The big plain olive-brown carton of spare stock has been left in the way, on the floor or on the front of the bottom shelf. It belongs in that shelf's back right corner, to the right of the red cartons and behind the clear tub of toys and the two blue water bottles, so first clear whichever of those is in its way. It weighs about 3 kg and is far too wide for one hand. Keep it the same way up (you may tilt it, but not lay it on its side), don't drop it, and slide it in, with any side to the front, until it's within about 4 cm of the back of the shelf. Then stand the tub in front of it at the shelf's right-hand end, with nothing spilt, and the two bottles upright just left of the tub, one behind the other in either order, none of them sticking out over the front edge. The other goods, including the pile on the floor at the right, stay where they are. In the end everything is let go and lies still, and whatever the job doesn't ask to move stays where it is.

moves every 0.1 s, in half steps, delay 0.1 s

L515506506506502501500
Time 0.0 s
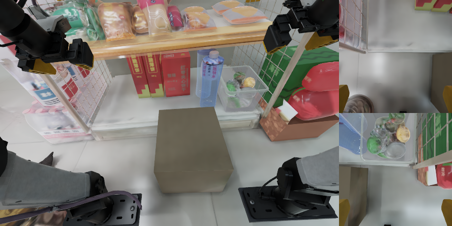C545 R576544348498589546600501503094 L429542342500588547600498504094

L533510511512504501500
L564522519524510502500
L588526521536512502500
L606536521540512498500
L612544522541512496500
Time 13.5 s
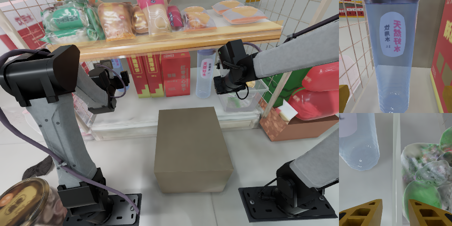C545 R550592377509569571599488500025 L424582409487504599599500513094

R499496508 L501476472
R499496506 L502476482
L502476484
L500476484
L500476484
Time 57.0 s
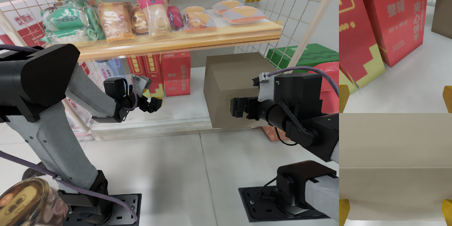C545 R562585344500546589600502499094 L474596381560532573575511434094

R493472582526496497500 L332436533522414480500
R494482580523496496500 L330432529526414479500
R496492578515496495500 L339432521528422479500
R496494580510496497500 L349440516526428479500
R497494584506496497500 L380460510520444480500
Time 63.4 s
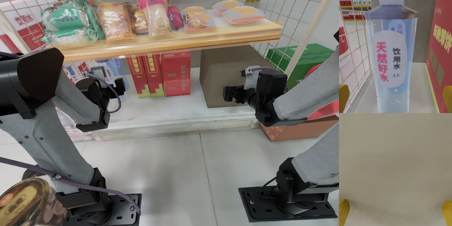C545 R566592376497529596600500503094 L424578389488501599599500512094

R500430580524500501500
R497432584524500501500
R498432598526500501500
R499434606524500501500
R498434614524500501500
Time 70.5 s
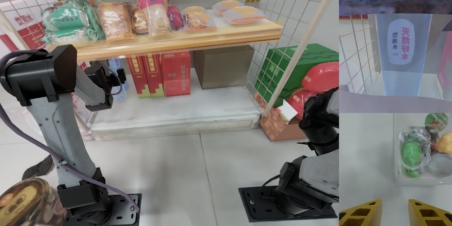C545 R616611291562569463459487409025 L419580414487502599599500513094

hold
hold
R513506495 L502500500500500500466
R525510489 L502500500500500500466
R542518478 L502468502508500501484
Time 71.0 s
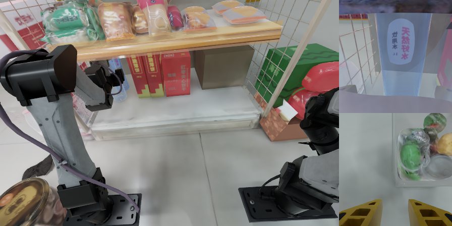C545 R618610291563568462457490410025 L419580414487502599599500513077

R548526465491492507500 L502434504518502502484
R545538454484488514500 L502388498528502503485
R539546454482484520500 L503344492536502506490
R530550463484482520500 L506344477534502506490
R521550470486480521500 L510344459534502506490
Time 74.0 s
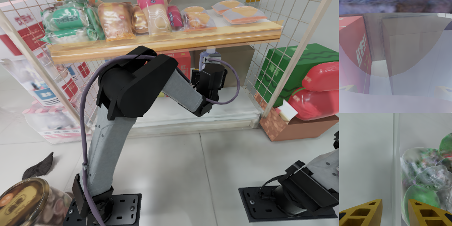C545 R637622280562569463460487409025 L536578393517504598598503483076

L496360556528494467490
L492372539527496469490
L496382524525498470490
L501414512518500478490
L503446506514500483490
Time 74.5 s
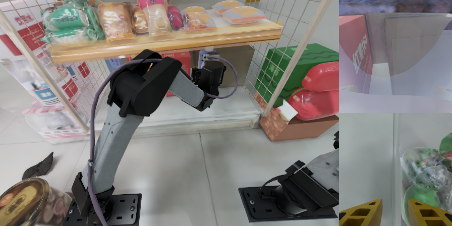C545 R637622280562569463460487409025 L535579401513503599599502487076

L502480504507500491490
L502512504500502498490
L502510504
L502508504
L502508504
L502506504
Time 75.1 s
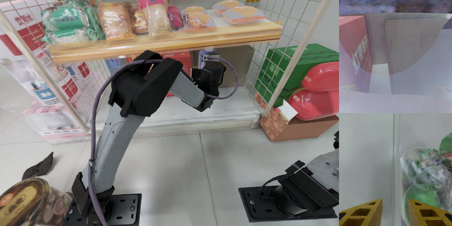C545 R637622280562569463460487409025 L536579401513502599599501487076

L502508502
L502508502
L502506502
L502506500
L502506500
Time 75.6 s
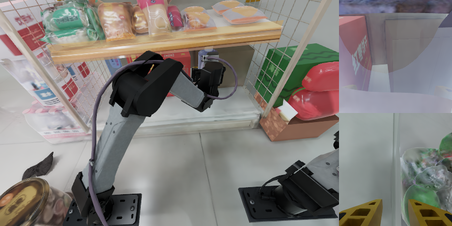C545 R637622280562569463460487409025 L535579401513501599599500487076

L502506500
L502506498
L502506498
L500506498
L500506498
L500506498
R500500500500500500475 L500506498498500502516
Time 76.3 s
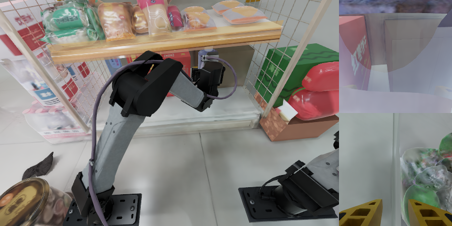C545 R637622280562569462460487409025 L536579401514501599599500486076

R500500500500500500475 L500506498498500502516
R500500500500500500494 L500504498500500502511
L496488498
L494486499
L494486499
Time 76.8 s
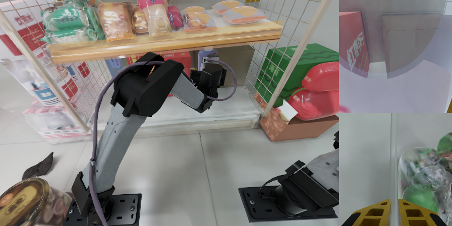C545 R637621280562568462459487410005 L536582401515503599599501485091

R502494498496500498496 L494486499
R507488495494502495496 L494486499
R509468491491502493496 L496488500
R511448487489504491496 L496488498
R511418489489502491496 L494488477
R519392496491502487496 L492488457
R525362513494498479496 L488480424
R527344529499494472496 L495462397
R508340539499488470496 L487452396505498494500
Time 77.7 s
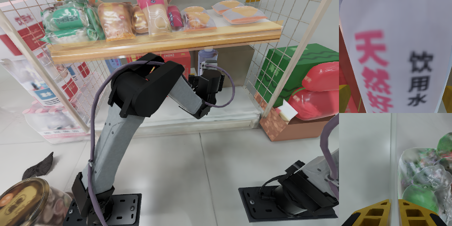C545 R631613278557572460462480410005 L533585394514505599599503486091

R489342543501484472496 L475456409505496494500
R475346550501482472496 L442468436502494496500
R470346555501480470496 L418476455502492496500
R467350569505476468496 L384478474502490496500
R462352576508472467496 L356478489502490496500
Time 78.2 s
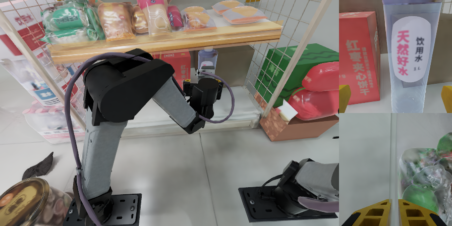C545 R621592289563572472482478404005 L525581378513503599599502487091

R450368577511462467496 L331480502502488496500
R438384574515456469496 L331482502502490496500
R430406569519448472496 L341486498502496498500
R428422569521444474496 L346488496500498498500
R426432575522440478496 L350488496502500498500
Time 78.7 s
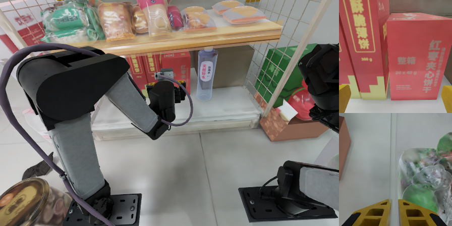C545 R603579305571571500521479404005 L486580377499503600600501501091

R421436580522438480496 L352488497502502498500
R414440575522432482496 L360490495502504498500
R406444569518428484496 L368492496502506498500
R401448544518426486496 L380490510502508498500
R397452527517424488496 L387490522502510500500
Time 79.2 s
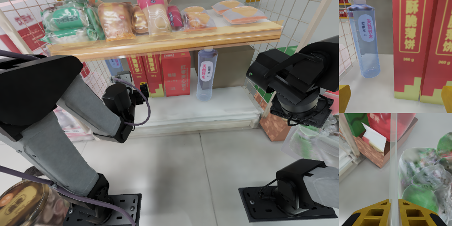C545 R580576319560570540567484428005 L449579377488503599599500512091

R398454511519424490496 L407490545502510500500
R401456506523428494496 L423490564502512500500
R409464509521434496496 L450496597502512500500
R416470517519438496496 L464504611500510500500
R437480530515448493496 L483506625500508500500
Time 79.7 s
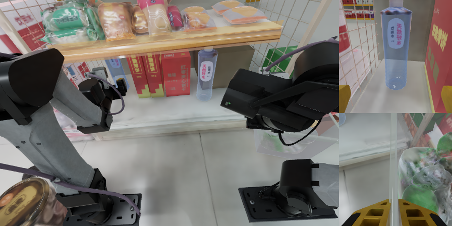C545 R556576320528569566595487473005 L426578388485502599599499515091

R458488536509456489496 L487504627
R491490549508466481496 L491502606
R510488561508474479496 L494502580
R526490579508480477496 L497502546
R529494591506480479496 L501502526
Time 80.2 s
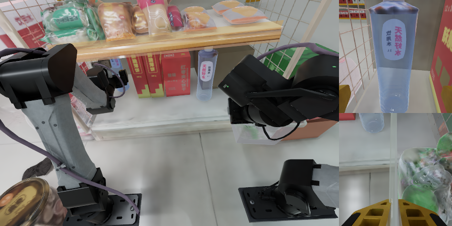C545 R546577328511567573599494491005 L424579408487502599599499513091

R525500605504480478496 L503504514
R519508611500478480496 L503504512
R508508611498480482496 L503504512
R504500611499480486496 L503504512
R499482610505484492496 L503504508
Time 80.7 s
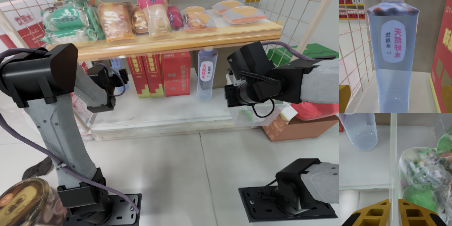C545 R552585352512568572599487496005 L424579410487502599599499513091

R496454618514486497496 L501504506
R491438624520488498496
R492442620518490498496
R493442610518492498496
R494444598518494498496
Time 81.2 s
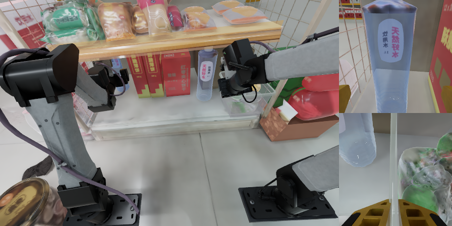C545 R552590371510571570599486500005 L424579411489502599599499511091

R495456572518496498496
R494466554518496500496
R494476534512496501496
R494488519506496503496
R493496511500494502496
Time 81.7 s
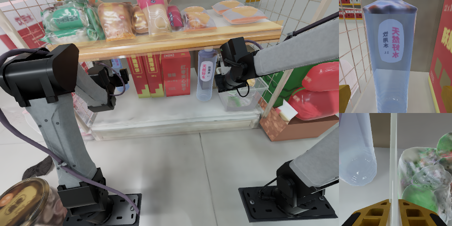C545 R552591379509568572599486501005 L424579411489502599599499511091

R491508505496494504496
R491506507498494504496
R491506507498494504496
R491506507498494504496
R491506507498494504496
R491506507498494504496
R491506505498494502496
R492506503
R492504501
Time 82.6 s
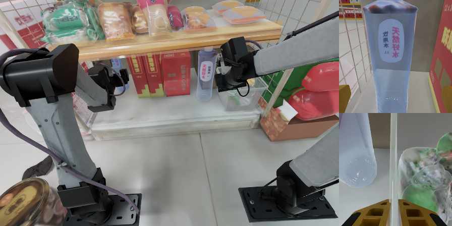C545 R552591380508568573599487501005 L424579411489502599599499512091

R494506501
R494506499
R494504499
R494504497
R494504497
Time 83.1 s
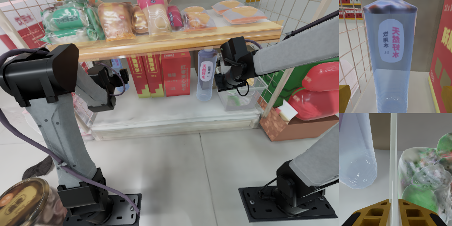C545 R552591381508568573599487502005 L424579411489502599599499512091

R494504497
R494504497
R494504497
R496504496
R496504498
R498502500498498500521 L496500518
R500498502500500500521 L492502537
R502494502502502500514 L485502567
R510486503504506498500 L481502586
R510486503506508499500 L484498591
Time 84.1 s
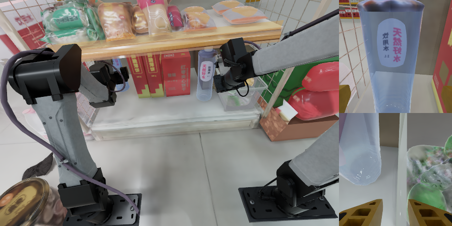C545 R550592380505570571599487507025 L422580420488503599599499512091

R510486505506508501500 L489496585
R507474491504510500500 L495496568
R504462478504510502500 L496496554
R505452452506510503500 L499498530
R505442432510510505500 L503498512
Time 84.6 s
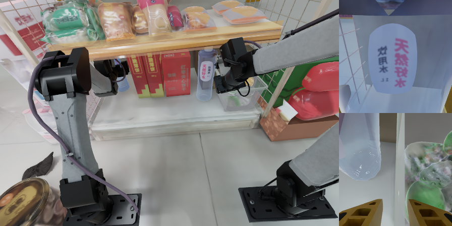C545 R551593378505573569599486508025 L419580435487503599599499513091

R504432406514510505500 L504500502
R505430390514510503500 L504502502
R525432396514514505500
R548432410515518508500
R580430430517524510500
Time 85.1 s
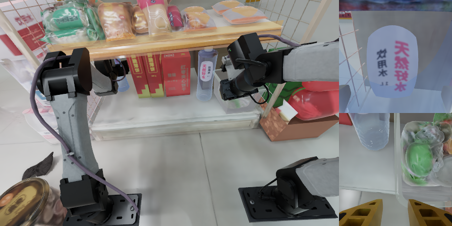C545 R550584357502574567599488510025 L419580436488502599599499513091

R599428442517526512500
R609430453515524514500
R607434459513518513500
R579436472513510511500
R552432487517502508500
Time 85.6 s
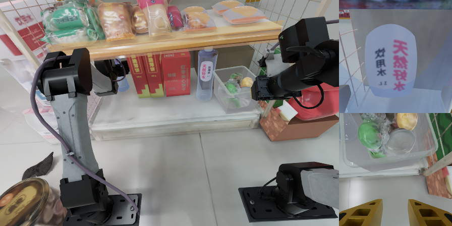C545 R571577344507576565600497493025 L419580436488502599599499512091

R522438498520498502500
R510450501518498498500
R506456503517500496500
R512456503517504494500
R516456504517508494500
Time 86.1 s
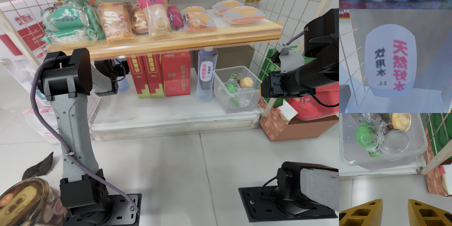C545 R574574342501575566600502495025 L419580436488502599599499512091

R516458502517508494500
R516464502515508495500
R514478503508508497500
R508490503504506496500
R506496503
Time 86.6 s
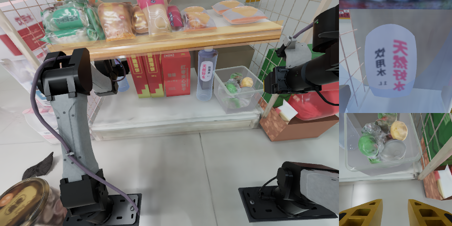C545 R575569342503571571600501494025 L419580436488502599599499512091

R504498502
hold
hold
hold
hold
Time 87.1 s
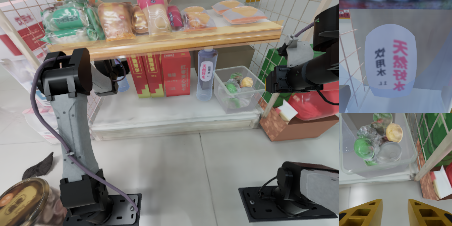C545 R576569343506570571600500492025 L419580436488502599599499512091

hold
R494520503502496500540
R491538509504496500540
R485582510504492500540
R479622508502490502530
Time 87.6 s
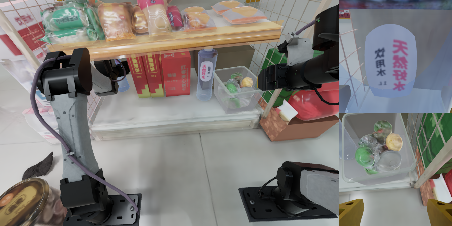C545 R576568346506565576600499492070 L419580436488502599599499512091

R475640507500488502518
R471642505500488502500
R473632505498488502500
R476632501494490503500
R479616504492492503500
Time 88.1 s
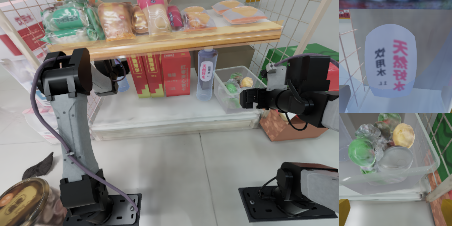C545 R573588352503554584600499497094 L419580437488502599599499512091

R479604504490492503500
R483590508490494503500
R485584510488496503500
R487572509486496503500
R489562507486498503500
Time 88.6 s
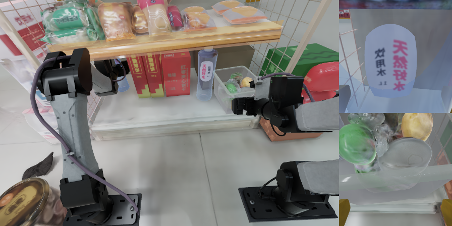C545 R571600359500551586600499500094 L419580437488502599599499512091

R493542509490498503500
R494528515492498501500
R496514522
R495506528
R497504526
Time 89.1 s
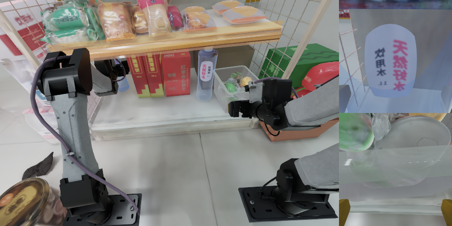C545 R570606362499556583600500501094 L419580437488502599599499512091

R498506524
R499506514
R499506508
R500506504
R500506504
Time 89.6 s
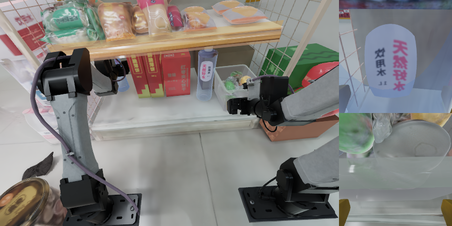C545 R570606365499555583600500501094 L419580437488502599599499512091

R500506504
R500506504
R500506502
R498504500
hold
hold
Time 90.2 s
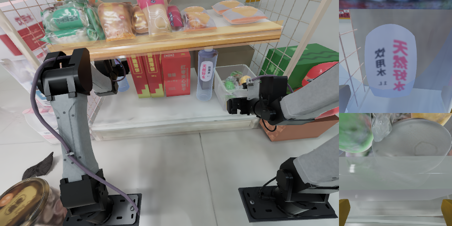C545 R570607366499556583600500501094 L419580437488502599599499512091

hold
R500500482 L500500500500498500469
R500498464 L500500500500498500469
R502490440 L502458500510500501484
R504488420 L502418502520500504485
R508476426494500501500 L503366492528500505485
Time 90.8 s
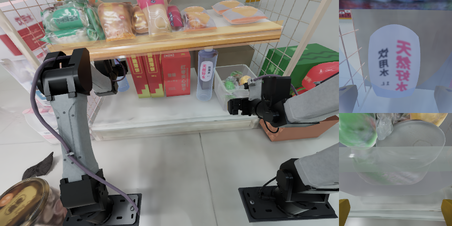C545 R569604362499555583600500501094 L419580436488502599599499512076

R510464439494500501500 L506314485538500506490
R515446449496500500500 L507314469538500506490
R514430459498496500500 L509316451536500506490
R515412467502494498500 L512324419536502506490
R513406469502494498500 L515330397536502506490
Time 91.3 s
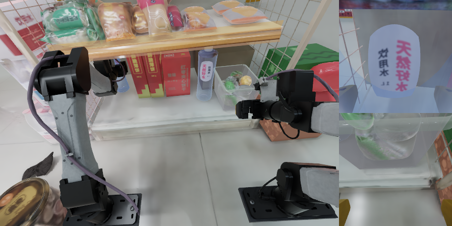C545 R572596349501563578600501498094 L419580433488504599599499512076

R509422473502492498500 L517338377538504506490
R506440479504492498500 L516344367537504508490
R501466486504492498500 L515350361537504508490
R497484492502492500500 L513354361535504508490
R495494493502494500500 L516356367535504508490
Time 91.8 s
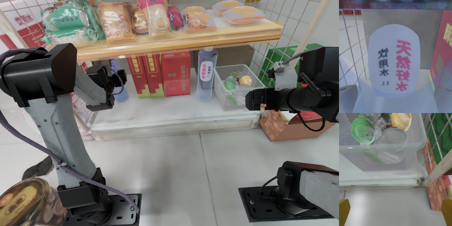C545 R575584345501563578600500498094 L423580412490505599599499510076

R497496494 L523360374537506508490
R497496494 L545364392540508506490
R497496494 L566368408540512506490
R498498496 L600370430540514504490
L630372445540518502490
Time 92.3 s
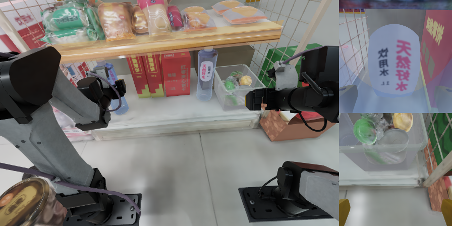C545 R574584344500562578600500499094 L428580388492507599600498508076

L649374463540518498490
L647376475539516494490
L639378480539510492490
L632378486537506488490
L632378492536504486490
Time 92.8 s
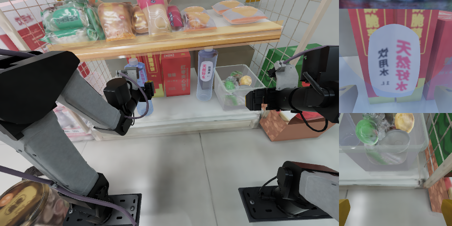C545 R574583344499562579600500501094 L465579381514506599599500486076

L635378502534506481490
L638382506532506481490
L640386505530506479490
L642386503528508479490
L644382503527508477490
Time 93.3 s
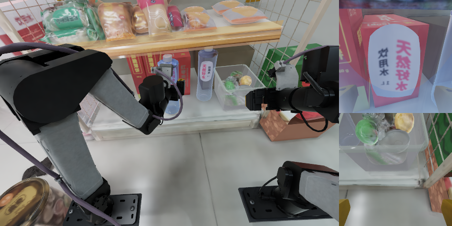C545 R574583344499562579600500501094 L498577379527504596596500473076

L638376504527508475490
L632370504527506473490
L610368505525502472490
L594368508525498470490
L565374509523494470490
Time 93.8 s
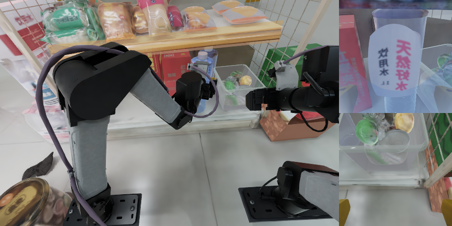C545 R574583344499562579600500501094 L528577378537504593593501463076

L547380511523492470490
L523392508523490472490
L509400507523492472490
L502426504516492478490
L502448504512494485490
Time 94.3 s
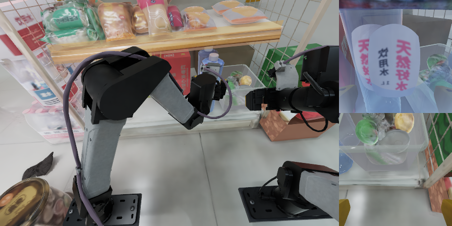C545 R574583344499562579600500501094 L536580379536503593593501464076

L502476502505496492490
L500504500500496500490
hold
hold
hold
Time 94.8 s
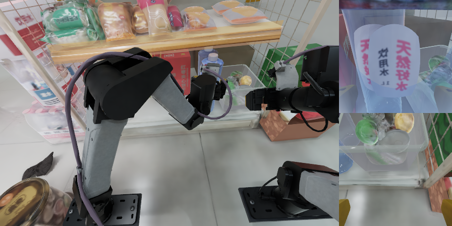C545 R574583344499562578600500501094 L536580380535503594594500465076

hold
hold
hold
hold
hold
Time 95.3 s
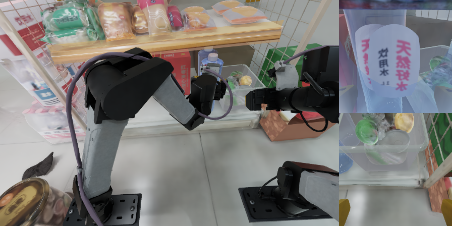C545 R574583344499562578600500501094 L536580380534502594594500466076

L502500498500500500519
L502500498500500500519
L500500498500500500513
hold
hold
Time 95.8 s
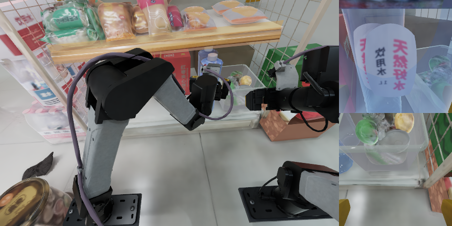C545 R574583344499562578600500501094 L536580380534502594594500466094

hold
hold
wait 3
L492498479
L484496458
L470494424
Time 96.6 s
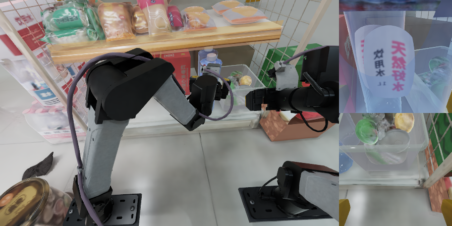C545 R574583344499562578600500501094 L536581378534502594594500466094

L460478403498502500500
L440450405496506498500
L420440415492510499500
L405438424488514501500
L405440426484518498500
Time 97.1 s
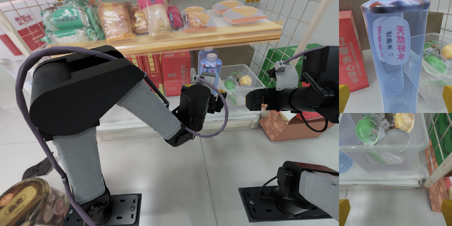C545 R574583344499562578600500501094 L525578360537509592593504463094

L428450440486518495500
L446462458491516491500
L470488479493512493500
L483506488492508497500
L490512495494504499500
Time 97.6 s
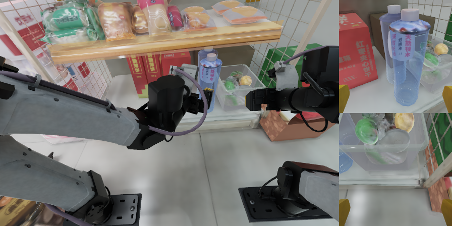C545 R574583344499562578600500501094 L514568351544514589589502455094

L490510495494502497500
L488506497
L488506497
L490504499
L494502499
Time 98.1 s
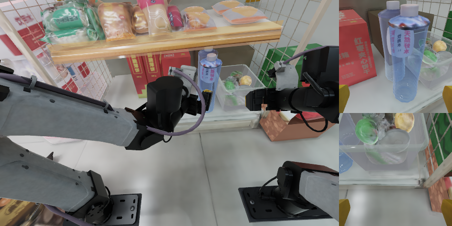C545 R574583344499562578600500501094 L513569350546516588589501454094

hold
hold
hold
hold
hold
